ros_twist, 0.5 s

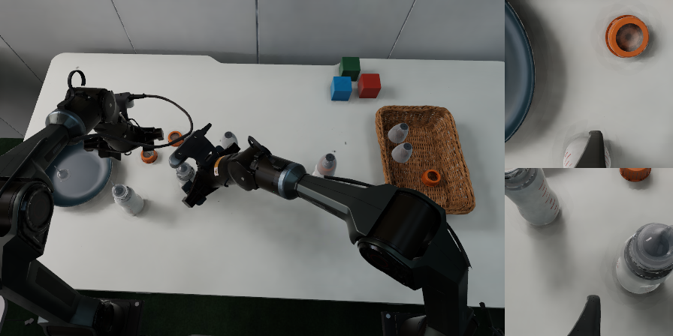R 298 148 138, 24 56 -80, 84 -53 -12, 73. L 357 304 129, 10 1 -100, 19 -98 1, 68. Camera -4 1 858, 41 4 -91, 4 -100 -2

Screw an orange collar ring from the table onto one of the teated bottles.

right_twist: {linear: {x: -0.093, y: 0.177, z: -0.077}, angular: {x: 0.68, y: -0.66, z: -0.24}}
right_gripper: {position: 0.074}
left_twist: {linear: {x: 0.075, y: 0.015, z: -0.101}, angular: {x: 0.01, y: 0.12, z: 0.07}}
left_gripper: {position: 0.070}
